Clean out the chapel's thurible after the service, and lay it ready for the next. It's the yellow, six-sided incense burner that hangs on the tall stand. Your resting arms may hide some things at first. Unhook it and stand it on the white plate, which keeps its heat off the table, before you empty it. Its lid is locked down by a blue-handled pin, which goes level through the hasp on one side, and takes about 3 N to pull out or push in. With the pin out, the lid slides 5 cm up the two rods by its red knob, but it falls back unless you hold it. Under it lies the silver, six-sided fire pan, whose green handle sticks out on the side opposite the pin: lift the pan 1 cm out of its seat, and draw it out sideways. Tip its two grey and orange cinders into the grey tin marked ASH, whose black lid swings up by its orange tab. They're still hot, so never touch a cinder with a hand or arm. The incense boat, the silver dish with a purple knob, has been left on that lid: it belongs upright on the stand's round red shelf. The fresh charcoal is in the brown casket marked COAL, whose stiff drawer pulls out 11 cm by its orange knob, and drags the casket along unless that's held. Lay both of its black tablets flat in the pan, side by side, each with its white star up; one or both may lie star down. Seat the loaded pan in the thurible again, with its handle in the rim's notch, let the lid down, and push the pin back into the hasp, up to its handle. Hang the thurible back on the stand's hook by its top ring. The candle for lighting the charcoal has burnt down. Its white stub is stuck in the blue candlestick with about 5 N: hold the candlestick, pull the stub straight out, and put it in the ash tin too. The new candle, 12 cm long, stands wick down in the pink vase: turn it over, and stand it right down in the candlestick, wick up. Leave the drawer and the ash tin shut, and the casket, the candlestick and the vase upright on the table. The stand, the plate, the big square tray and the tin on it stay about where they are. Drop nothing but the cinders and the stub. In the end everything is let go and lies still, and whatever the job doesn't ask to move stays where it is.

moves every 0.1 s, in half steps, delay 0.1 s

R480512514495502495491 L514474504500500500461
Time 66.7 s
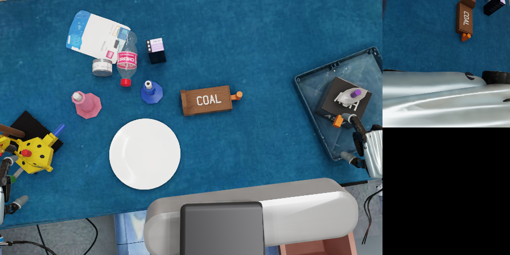C581 R595726276439573530483451585091e628663202 L400726250543580542490458590092e385659175

R460524529491502493491 L525446507500500500461
R465514522494500497500 L517460506500500500487
R467518522492502497489 L519462508500500500460
R460526531489504493488 L529450510500500500460
R445528537489502493500 L534434514500502500487
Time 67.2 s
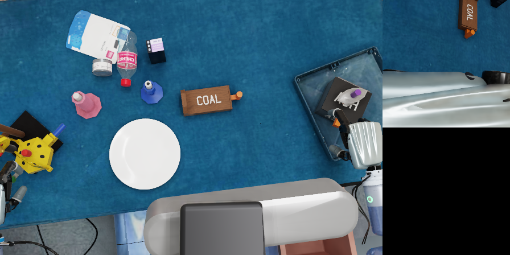C581 R588731282445579526482458589076e627665206 L405716251543580542490458590019e385652176

R467516522494502497500 L519460508
R465518522492502497489 L530488520497504506500
R458528533489504491489 L548502532493508507500
R441528537489502495500 L560496538493510505500
R445528535489504495488 L552516537493510507500
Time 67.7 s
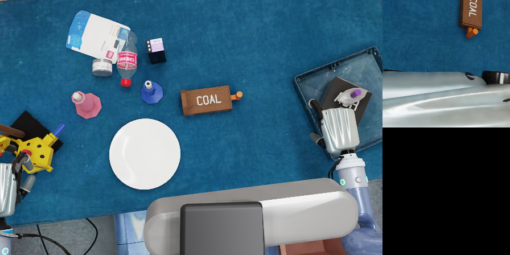C581 R577738290452585521481466592062e624669215 L414709257540583538495460592011e385646180

R447528536489504495488 L548536538493510507500
R445528535487504494500 L548546538491510507500
R467518520492502497500 L529526524496506501500
R465518522492502497491 L529526524496506503500
R460526531489504491491 L536540533493508509500
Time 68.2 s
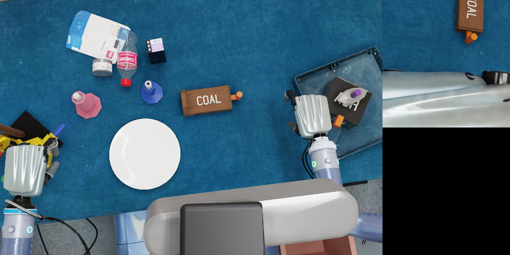C581 R566744297458590514482476595047e617675226 L424717265537588530505466594011e385652188

R443526537489502493500 L550546539491512507500
R465516522494502497500 L529528524496506503500
R467518522492504497500 L529526524496506503500
R460526531489504491500 L536538533493508507500
R443528535489502493500 L548544538491510507500
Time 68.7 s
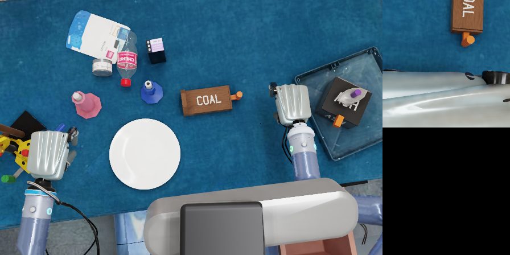C581 R557751305465593508483486598041e607679237 L432726272532592523513472595011e386659198

R465518520494502497500 L531528522496506503500
R467518520493502495500 L531526522496506503500
R462524529491504491500 L538538533493508509500
R443526533489502493500 L550544539491512509500
R465518518492502497500 L531526522496508503500
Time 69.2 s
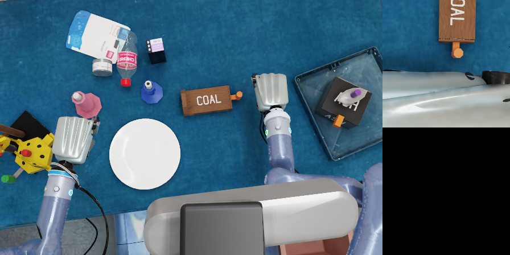C581 R546757312471596501485494599041e594681245 L442735280526595515522479595011e390665209

R476510511494502499500 L534524520495506505500
R482514514495502495500 L545532530493508509500
R472514517494500497500 L560536536491512507500
R481508508 L535522523494508503500
R492502503 L538518521493508505500
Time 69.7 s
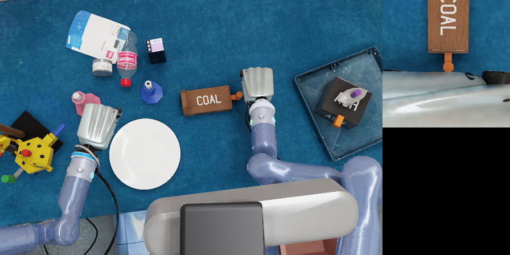C581 R540760316474597496486500599041e586682249 L451743287521597508530486594011e397669220

L549524528493508509500
L566526533491512509500
L542518517493508505500
L542514517495508505500
L553518525493508509500
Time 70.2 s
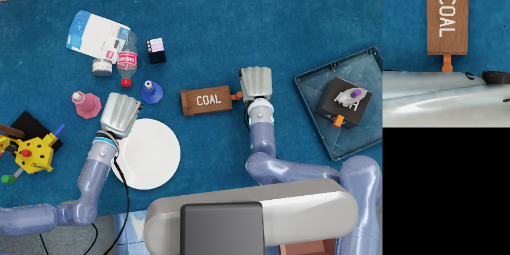C581 R540760316474596496486500599041e585682249 L462748293514599501538494592011e406669230

L571518529491512509500
L544512516493508505500
L544510516493508505500
L556512523491508509500
L575510526491512511500
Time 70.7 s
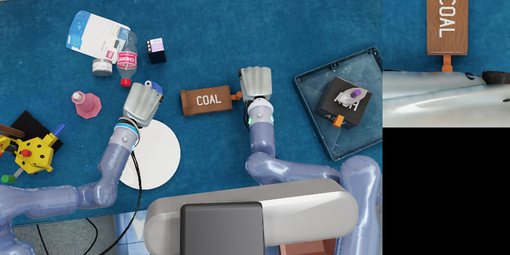C581 R540760316474596496486500599041e585682249 L472751299507600495544502590011e416668238

L549508514493508505500
L547508514493508505500
L554512521493508509500
L574512523491512509500
L547510510493508505500
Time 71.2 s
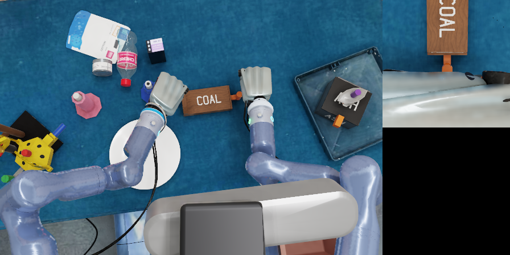C581 R540760316474596496486500599041e585682249 L486753305498599489550511586011e431665245

L541510509493508505500
L542514515493508509500
L551510514493508507500
L541510509493506505500
L531508508495504505500
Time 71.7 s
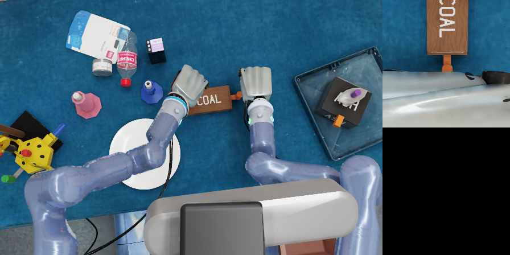C581 R540760316474596496486500599041e585682249 L498756309490598483555519581011e446663248

L518506502
L516506500498504502500
L514506504
L516504504498502502500
L514504502496502501500
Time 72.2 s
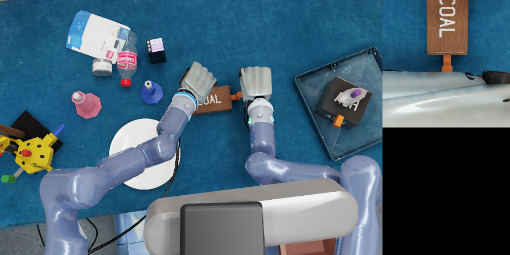C581 R540760316474596496486500599041e585682249 L504757311487597482557523579011e453663247

L514504502496504501500
L514504504
L514506502498502504500
L508504499
L504502497
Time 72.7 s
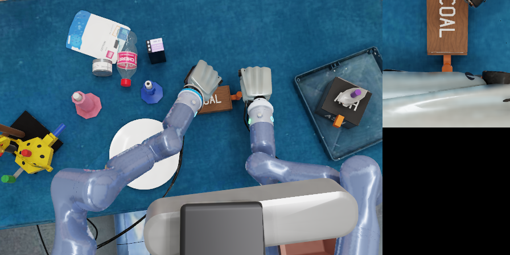C581 R540760316474596496486500599041e585682249 L507757312484597480558526577011e458663247

hold
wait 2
R496514499 L496522499
R494526499 L492538499
R492522497 L493534495
R494520497 L496526498
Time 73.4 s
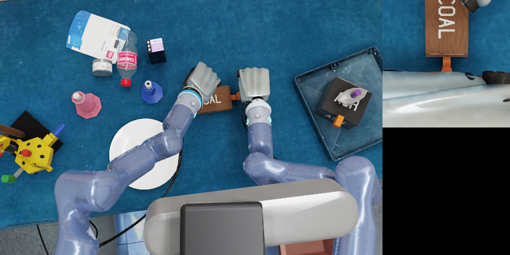C581 R539763316474596496486500599041e583684249 L506762312484596479558526577011e459666246

R496522499 L496524499
R496522498 L494524497
R498518498 L496520498
R498516498 L498510500
R498516498
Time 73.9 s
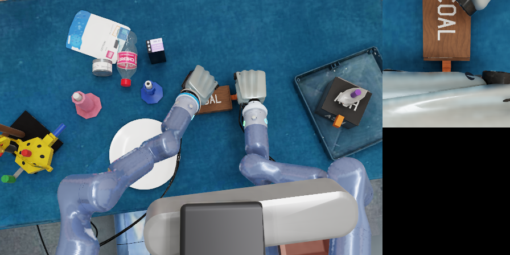C581 R537767316474596496486500599041e581688248 L505767312484596480558526577011e458671246

R498514498
R500514498
R500514500
R500508500500500498462
R500502498500500500462
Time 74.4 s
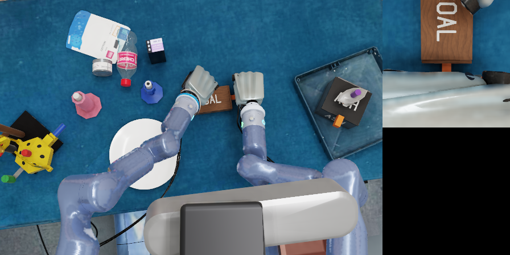C581 R536771316474597496486500599028e580690248 L505767312484596479558526577011e458672245

R502500498500500500490
R502500498500500500489
R502500500500500500489
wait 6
R526500503
R550500506
R567500510
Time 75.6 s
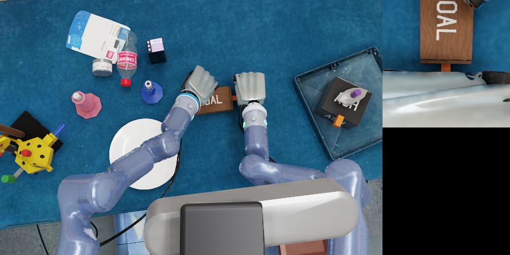C581 R537771316474596496485501599015e581690247 L505767312484597479558526577010e458672245

R573500511
R571500511
R561500510
R548500506
R540500505
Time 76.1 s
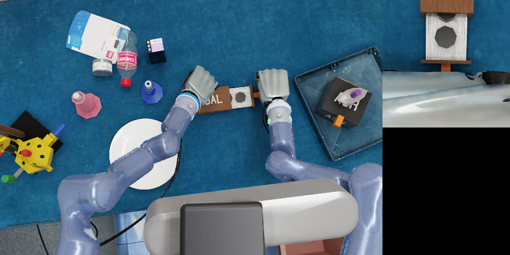C581 R554771318474596496485500599015e592686245 L505767312484597479558526577010e458672245

R533500506
R530500506
R524500503
R522500503
R520500504
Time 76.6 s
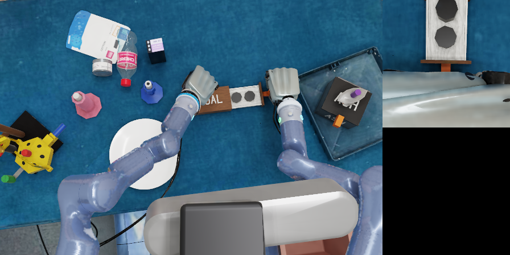C581 R561771319474596496485500599015e596685243 L505767312484597479558526577010e458672245

R520500504
R522500503
R518500502
R512500502502502498529
R508500503502502498529
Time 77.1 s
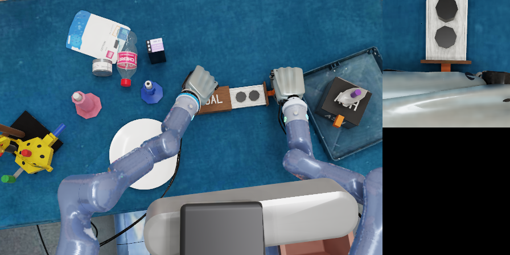C581 R564771320474596496485500599016e598684242 L505767312484597479558526577010e458672245

R506500501500502498518
R498502500500500500505
hold
hold
hold
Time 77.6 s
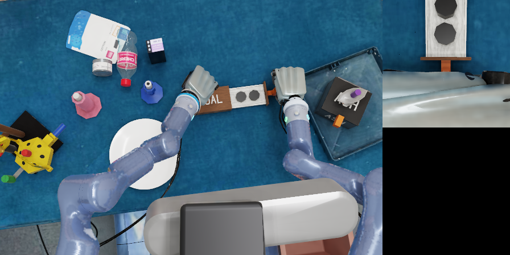C581 R565771320475597497486500599033e598684242 L505767312484597479558526577010e458671246

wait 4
R506476501 L506472501
R512452502 L512446502
R526436499500498498500 L479436505507492491515
R533436492 L439442502512482483515
R545448481502492496500 L421458502514480484525
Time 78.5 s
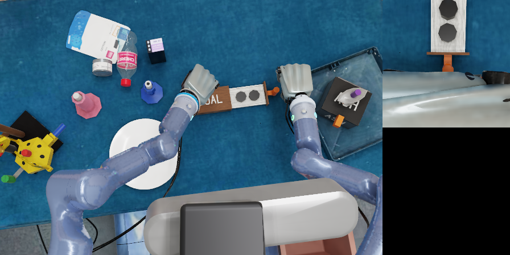C581 R568762319475597496485500599033e602676241 L503759310489597480556523579015e453665247

R552462474503488494500 L425466505514482486522
R556468469501488492500 L428474499512482485513
R533480480501494496500 L455482502507488491505
R536478486503490494500 L458482497507488491500
R546468484503482492500 L451476488510486485500
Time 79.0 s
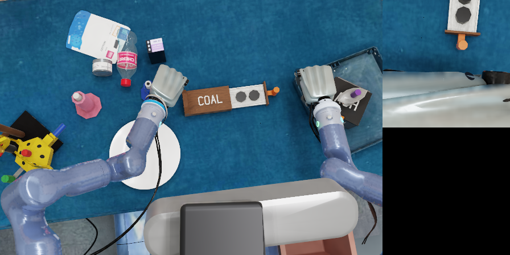C581 R578753314479598496477499597033e612666234 L487753309503599487546510588035e432665245

R560460485503482490500 L437478488512482485500
R556460491503478490500 L439474484512482483500
R557460497504476486500 L443474475512480481500
R557466499504480484500 L448476477512482485500
R553464499504478486500 L453476472512482485500
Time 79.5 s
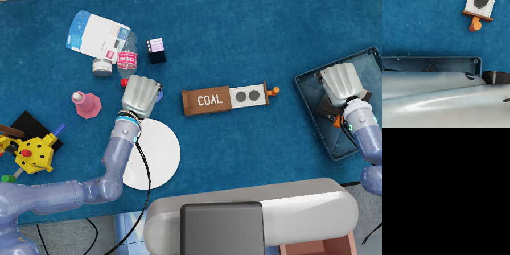C581 R592743312486599496460498592033e620657223 L473748303519598498532496595035e417670238

R557460499506474487500 L452474464512482483500
R556466501506476483500 L456482468510484485500
R557480499506476481500 L456480466512482485500
R563486500506476485500 L453476458512480483500
R551492498504480486500 L462482463508482485500
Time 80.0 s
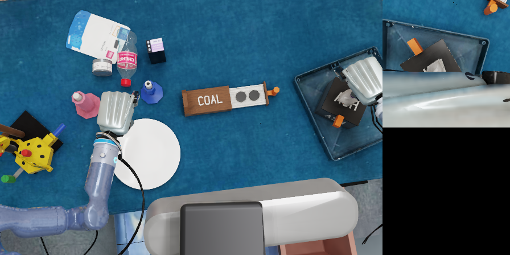C581 R606735312494600499444498583033e622653219 L462743294533594511516483597035e406676229

R529510498503486490500 L462480463510482485500
R516522498502492496500 L459476455512480481500
R517522496 L461484461510484485500
R509512495 L462482463510484485500
L457476456512480483500
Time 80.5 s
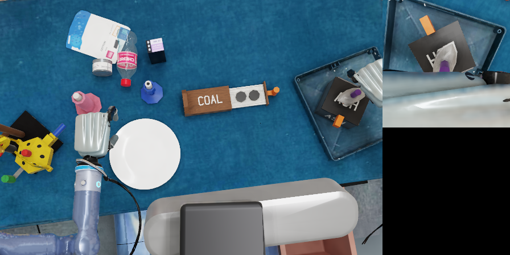C581 R613737312500600500438500578033e621656221 L453739285542588523499475597035e400682218

L462482463510484487500
L462482463510484485500
L457476456510480481500
L463482461508482485500
L464482463510484485500
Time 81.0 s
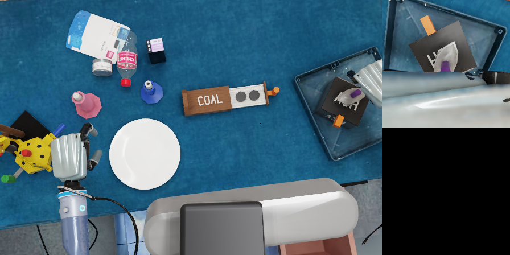C581 R613738312500600500437500578033e621657221 L442733273550577539477468592035e395687204

L457478456512480483500
L462482463510482487500
L462482465510482483500
L453478460513478479500
L465486473507484489500
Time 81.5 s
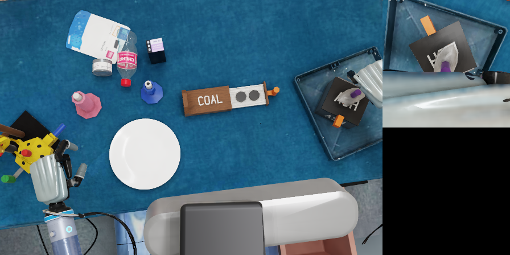C581 R613738312500600500437500578033e621657221 L432728263553564555457465583035e394690192

L468488480510484487500
L459482477515478480500e505510442
L447486475515474478500e508512435
L450486480515474478500
L453488486513474477500
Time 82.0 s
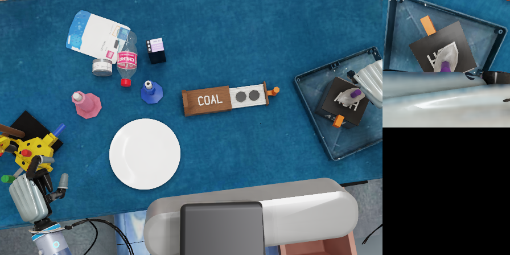C581 R613738312500600500437500578033e621657221 L421725257551548571436466569035e395692180

L453488490515474478500
L454490496515472478500e521520460
L454492498515472478500e525524461
L455494502515474476500
L457496505513474477500
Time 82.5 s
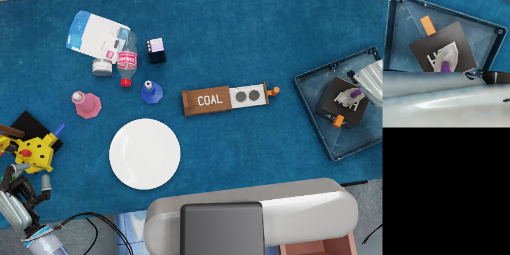C581 R613738312500600500437500578033e621657221 L410722255541528587416474548035e400697172

L459496507513474477500
L457496505515472476500
L473496503510484487500e522518485
L477496503507486489500e520516484
L475496505510484487500
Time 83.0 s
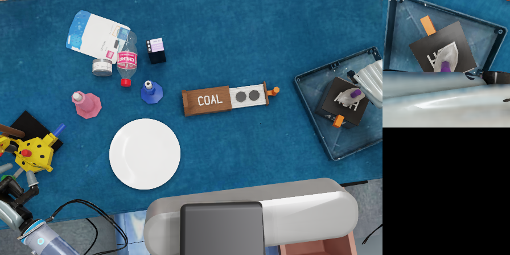C581 R613738312500600500437500578033e621657221 L401722256526513596405486528035e404702170

L475496505510484485500
L484498502505490491500
L488496502505492493500
L486496502505492493500
L486496502505492493500
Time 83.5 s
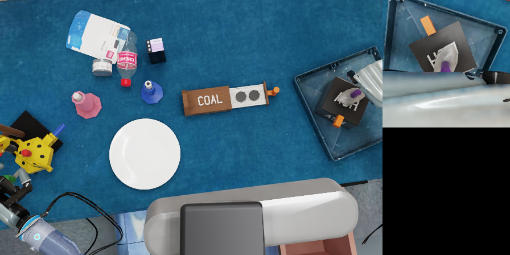C581 R613738312500600500437500578033e621657221 L396721257517505598402494517035e407705170

L486496502505492493500
L487496504507492493500
L488496502507492495500
L492498501
L496498501
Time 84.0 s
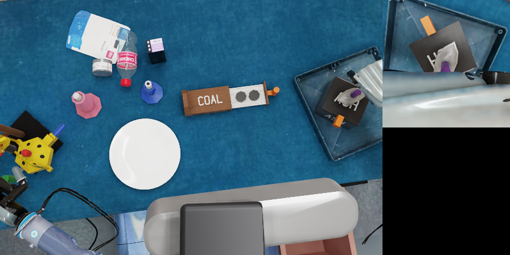C581 R613738312500600500437500578033e621657221 L393721257511500599401500511035e409706172

hold
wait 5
R500516500 L502500516
R500530500 L504500533
R500524500 L505498527
R502520500 L503498523
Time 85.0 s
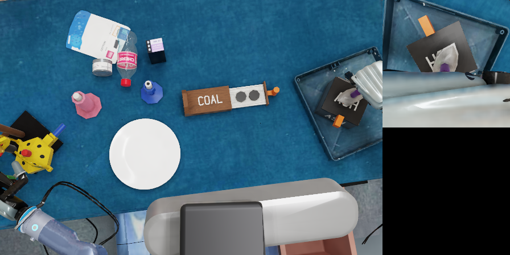C581 R613741312500600501437500578033e621659221 L393721261510500599401499510036e409707174

R502522500 L503500525
R500526498 L505500527
R502518498 L504500519
R502514498 L504500515
R502514498 L502502514e493496521
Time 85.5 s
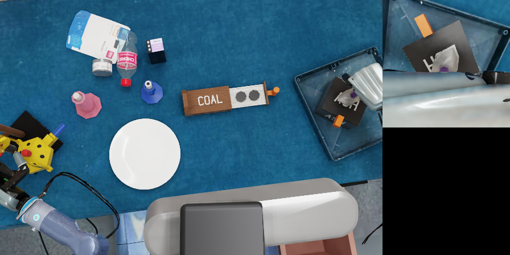C581 R613746312500600501438499578033e621664222 L394720266510500599401499510036e410709180

R502514498 L502500516e493496523
R502514498 L500500514
R502514498 L500500512
R502512498 L503500508
R502506498498500500463 L503500504500500500461
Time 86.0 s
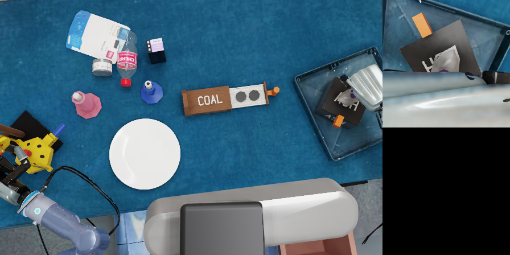C581 R613748312500600501438499578034e621666223 L394721270510500599401499510036e410709183

R500502498498500500463 L502500502500500500461
R500502498500498498489 L500500500500500500487
R500502500500498498488 L498500500500500500487
R500502500500500500488 L498500500500500500487
hold
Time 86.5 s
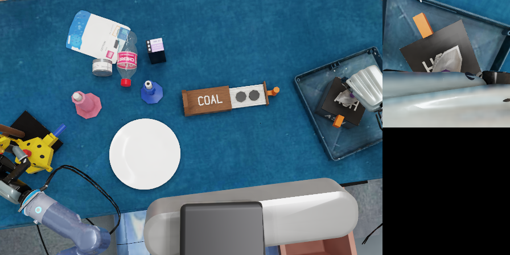C581 R613749312500600501437499578016e621666223 L394721270510500599401499510018e410709184

hold
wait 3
R498474498 L505488495
R496446498 L511476491
R472456496502498498490 L518476486
R443482491502494500490 L524480483
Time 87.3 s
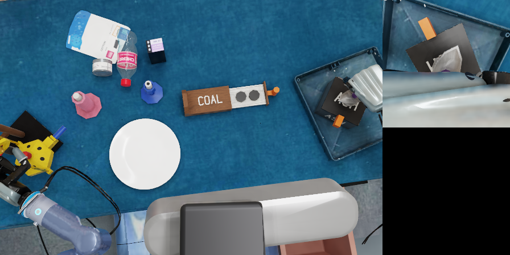C581 R612744311501600500437500578016e621662221 L395719269510501600400500510018e410709184

R434500484499494504490 L524486483
R445502485500498500490 L529490479502502500490
R439508484500498500490 L536492474502504500490
R432510483499496504490 L538496473500506498490e522512469
R457506491 L525496481e520512468
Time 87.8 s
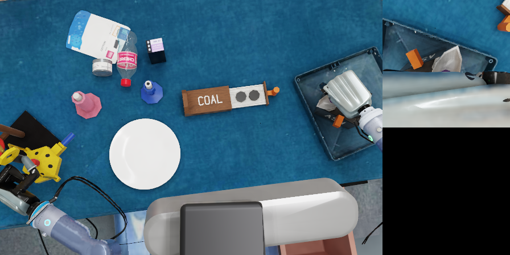C581 R596745307501600500433501574016e622659219 L403717263512501599401500512018e412710182

R455506490500498502490 L515496490504512499490
R443510487500496500490 L515494496504522501490
R426512481499496504490 L513496494500526502490
R457506489 L509498495500516502490
R455508488499498504490 L506500497500516502490e476472469
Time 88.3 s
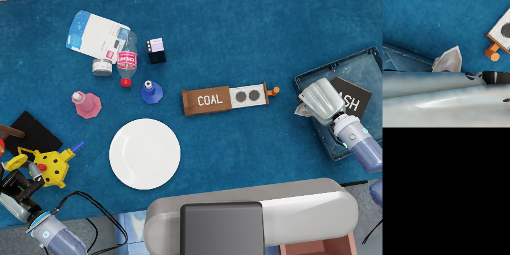C581 R582748303501600500430501572016e623663218 L406717260525500597403501525018e408706174

R443510487 L510498499502524500490e464458465
R426512481499496504490 L508496497500526500490
R453506488497498506490 L506496499500518502490
R457508491498498504490 L506498499500518502490
R443510489502496500490 L510498497500522500490
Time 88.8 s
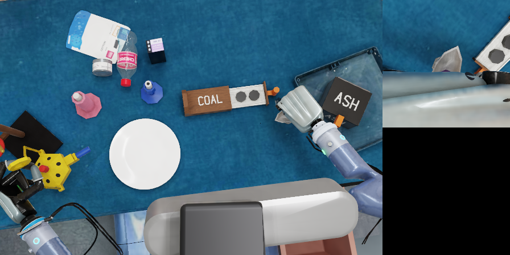C581 R569751299501600500428501570016e623668218 L408717260541500591409501541018e400696167

R424510482499494506490 L509500495500524502490
R451506490 L508498499502518502490
R453506490 L508498499499518504490
R441510487502496500490 L510496499500522502490
R426514479498494504490 L508498497500526502490
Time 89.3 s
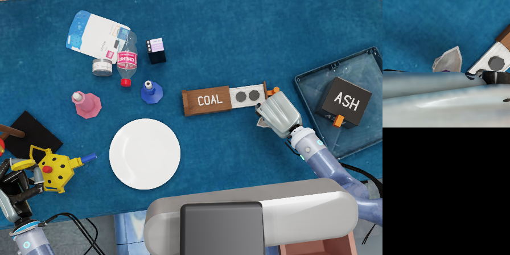C581 R555754295501600501426500567016e620674222 L410718259556499583417502556018e394684165

R455508490 L506500497500518502490
R453506490500498502490 L508500499499518504490
R443510487502496500490 L512498500502524500490
R426514479 L512498498502528502490
R453508490 L510500497499518504490
